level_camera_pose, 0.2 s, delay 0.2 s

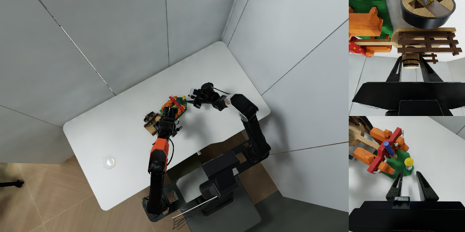R 89 1396 426, -74 65 21, 27 0 96, 31. L -90 1347 282, -35 87 35, -70 0 -71, 40. Camera 1462, 0 98 22, 100 0 0
R522849356426565521527500596031 L478837321465587535430500429040

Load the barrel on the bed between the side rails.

R522849356427565521527500596032 L477840321465587534430501428000
